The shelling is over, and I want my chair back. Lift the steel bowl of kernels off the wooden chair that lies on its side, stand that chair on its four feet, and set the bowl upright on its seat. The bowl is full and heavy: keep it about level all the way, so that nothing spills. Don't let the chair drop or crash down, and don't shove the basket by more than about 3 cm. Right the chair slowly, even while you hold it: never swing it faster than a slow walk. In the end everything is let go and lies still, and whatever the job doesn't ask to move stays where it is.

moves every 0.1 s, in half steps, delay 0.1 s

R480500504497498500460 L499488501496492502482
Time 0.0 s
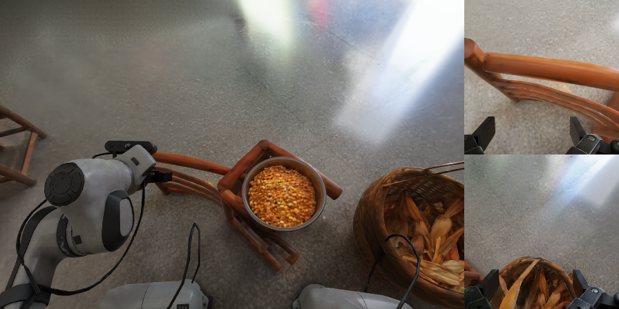C558 R653578317504587550600499494088e572580218 L425653328501588548600502494088e438605178

R462500506496496502460 L499476501493486504482
R430502508492492503460 L497466509488476508485
R405504508487490505460 L495456514483470509495
R381508507483486503468 L491454527479464511500
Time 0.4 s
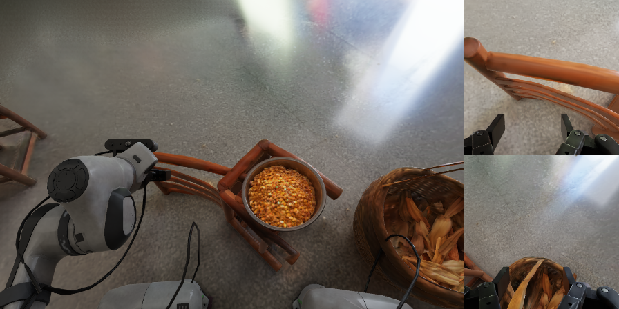C558 R646578319501588548600500498059e571580218 L426650328496589545600504501070e440603180

R367512505479482505477 L489456536476460514500
R359518505476480505486 L486462547472454515500
R356524505473478505495 L485468554471450517500
R359530505472476504500 L485472560468446517500
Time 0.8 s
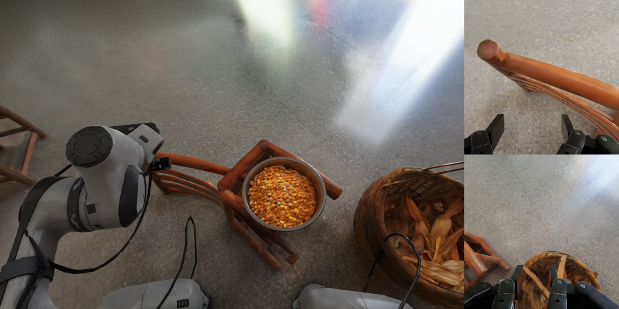C558 R628579322494592539600503507035e569579218 L425646331484592536598510518071e446596188

R361536505470476505500 L485476563468444517500
R366542503470474505500 L485478566468442517500
R370548505469474504500 L485480566468442517500
R373554507468474505500 L487482567468444517500
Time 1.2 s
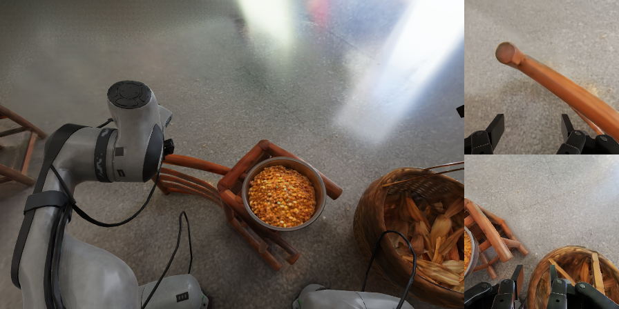C558 R604586324486597522597509523035e568579221 L423644338467594513587524543071e451585210

R374560509468474505500 L488484568471444517500
R376566510466474507500 L488486568471444517500
R376570510468474508500 L491488568471442517500
R380578509469474510500 L491492568471444517500
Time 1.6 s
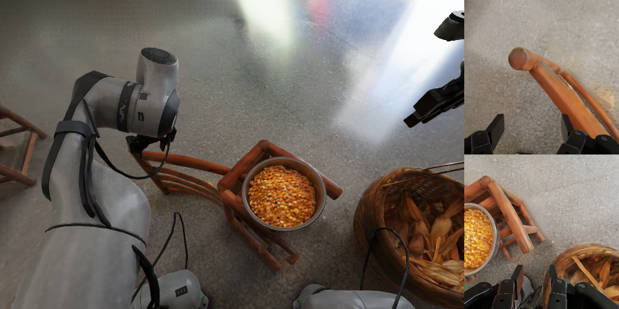C558 R585596326481598503592516536035e568578225 L421643345459590488570539560071e449579234

R384582507469474510500 L491494571472444515500
R390588504469476510500 L491498571474446514500
R393592504471476508500 L491502571476448514500
R400598502473476508500 L491504568478452512500
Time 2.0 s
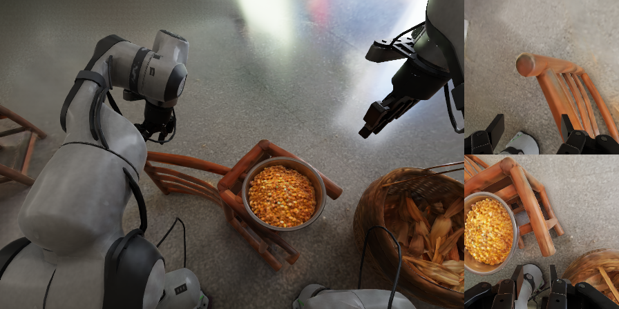C558 R570607329479597487586525544035e567578230 L420644350457584468551552568071e441580256

R405602502475478507500 L495506564481454512500
R419596501480480506500 L499510559481460512500
R431588507485484508500 L502510554483462512500
R446572508490488507500 L502514545485466510500
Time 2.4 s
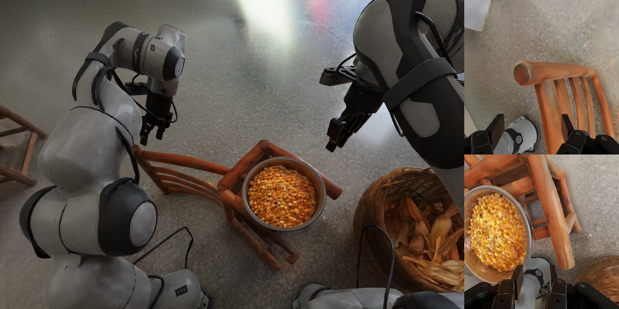C558 R556623329479593471580534549035e565578236 L418647357462577450533562571071e432587277

R456560506495490506500 L499516540488468510500
R472536504499492504500 L498516528488472510500
R483518501502494504500 L496514519490476510500
R490504502504496504500 L501506514495484509500
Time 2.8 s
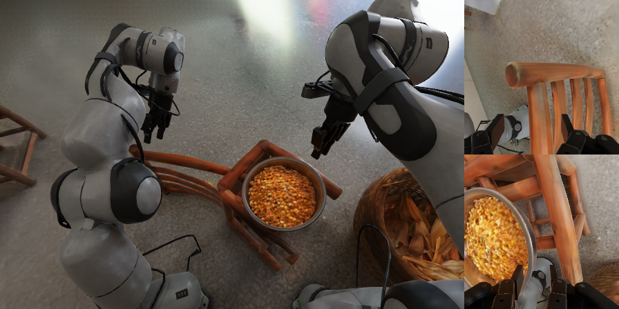C558 R550633330479591464578538550035e564578239 L417652360468571437519569569071e429597291

R493498502504498504500 L500496511499490507500
R493496502504498504500 L503486508500494506500
R493496502504498504500 L504480507500496506500
R496496502 L503480506500496506500
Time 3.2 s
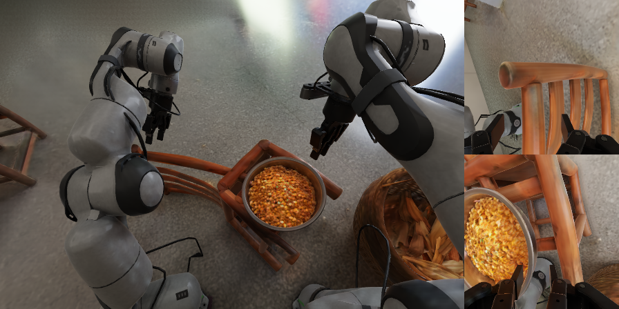C558 R550633330479591464577538551035e564578239 L417654361469570435516571569071e429600294

R497496500 L503484506500498506500
L502490507
L500496506
hold
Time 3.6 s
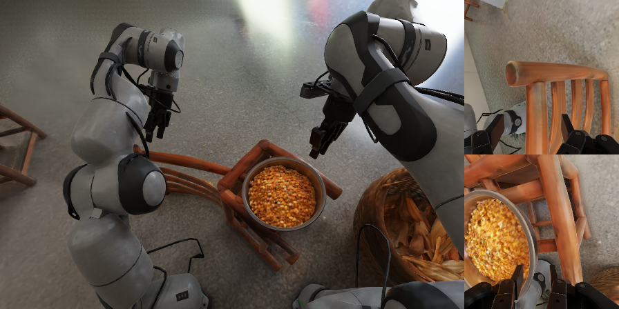C558 R550632330478591466576538552035e564578238 L418652362468570435514571569071e430600295

hold
hold
hold
hold
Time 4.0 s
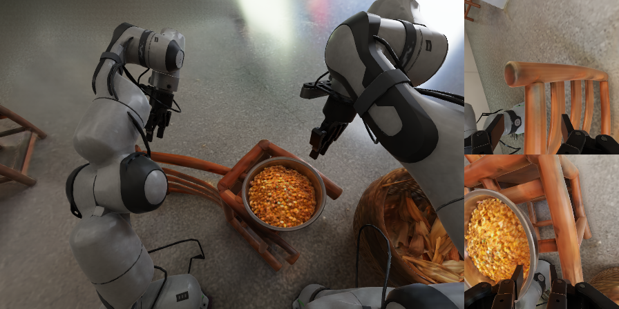C558 R550632330478591466576538552035e564578238 L417652362468569435513571569071e430601296

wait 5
R490522488 L489520479
R479544475 L479542461
R479542475 L479542461
R480550468500502497500 L474552449
